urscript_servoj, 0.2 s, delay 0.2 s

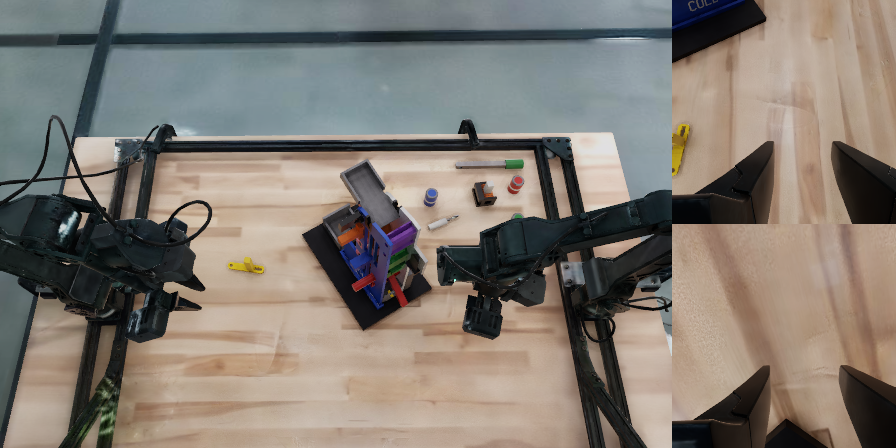R joints 0 81 45 -53 1 -163, 4 -242 68, 3 2 -100, -96 29 -2, 36. L joints -11 49 53 -58 2 -12, -46 238 223, -13 -57 -81, -99 3 14, 30. Camera -310 11 1041, 43 1 -90, 0 -100 -1
servoj([0.0079, 1.4202, 0.7807, -0.9227, 0.0229, -2.8480]) # right
rq_move(140) # right
servoj([-0.1839, 0.8566, 0.9176, -1.0165, 0.0287, -0.2012]) # left
rq_move(161) # left

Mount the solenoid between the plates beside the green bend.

servoj([-0.0004, 1.4152, 0.7803, -0.9203, 0.0275, -2.8359]) # right
rq_move(136) # right
rq_move(159) # left
